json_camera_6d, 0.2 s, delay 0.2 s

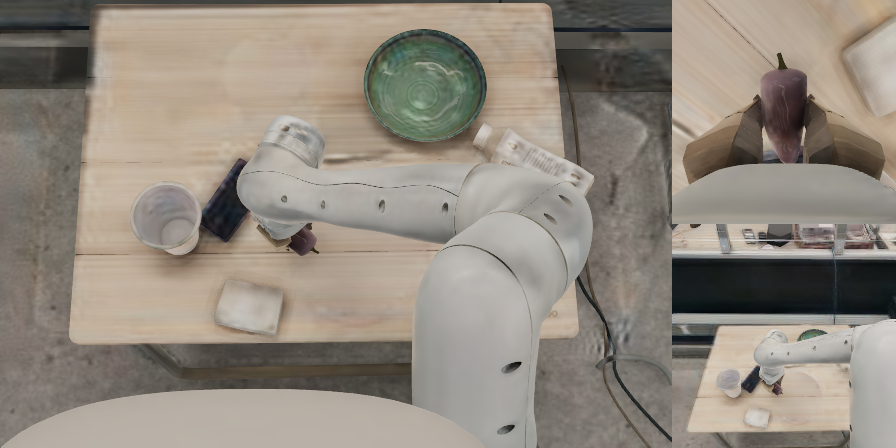R -67 11 1314, 0 29 96, -71 67 -20, 36. Camera 1340, 0 -29 -96
{"arm": {"position": [-0.067, 0.011, 1.314], "rotation": [0.705, 0.677, -0.212, -0.709, 0.675, -0.205], "gripper": 0.036}}

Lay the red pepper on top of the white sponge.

{"arm": {"position": [-0.071, 0.016, 1.302], "rotation": [0.704, 0.678, -0.210, -0.710, 0.674, -0.203], "gripper": 0.000}}
